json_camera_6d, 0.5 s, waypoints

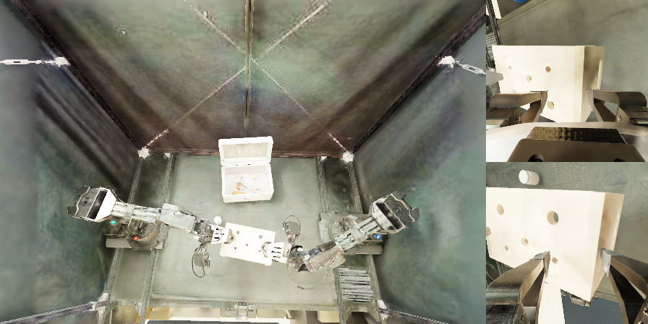R 101 337 860, -46 12 88, 87 29 41, 55. L -64 304 875, 48 49 73, -85 8 51, 54. Camera 1137, 1 -44 -90
{"right": {"position": [0.101, 0.337, 0.860], "rotation": [0.202, -0.951, 0.235, 0.867, 0.285, 0.408], "gripper": 0.055}, "left": {"position": [-0.064, 0.304, 0.875], "rotation": [-0.192, 0.868, -0.458, -0.855, 0.082, 0.513], "gripper": 0.054}}

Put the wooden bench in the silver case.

{"right": {"position": [0.092, 0.265, 0.850], "rotation": [0.204, -0.949, 0.242, 0.844, 0.296, 0.448], "gripper": 0.055}, "left": {"position": [-0.054, 0.242, 0.862], "rotation": [-0.190, 0.869, -0.457, -0.828, 0.108, 0.551], "gripper": 0.052}}
